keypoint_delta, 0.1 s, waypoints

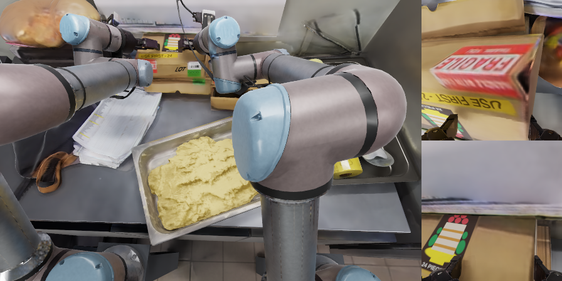R -75 611 689, -34 71 61, 94 29 19, 88. L -253 608 696, 40 71 58, -92 28 29, 86. Camera 769, -2 90 44, 100 3 0

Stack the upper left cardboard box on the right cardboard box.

R497490475500501499499502499 L502493475505498498497500502
